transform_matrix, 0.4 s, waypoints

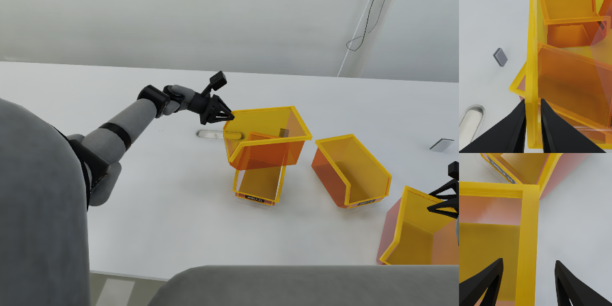R 411 -519 113, 35 51 -78, 83 -56 0, 50. L 638 56 246, 14 -85 -50, -99 -15 -1, 13. Base. Camera 65 59 671, 70 0 -72, 0 -100 0
right matrix: 0.442 0.825 0.351 0.411 0.647 -0.565 0.512 -0.519 0.620 0.001 -0.784 0.113; gripper: 0.050
left matrix: 0.072 -0.988 0.136 0.638 -0.499 -0.154 -0.853 0.056 0.864 -0.006 -0.504 0.246; gripper: 0.013
base: 0.000 0.000 0.000

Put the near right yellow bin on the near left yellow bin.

right matrix: 0.442 0.826 0.351 0.411 0.647 -0.564 0.513 -0.519 0.622 0.000 -0.783 0.113
left matrix: 0.066 -0.988 0.136 0.640 -0.490 -0.151 -0.859 0.054 0.869 -0.010 -0.494 0.240; gripper: 0.000
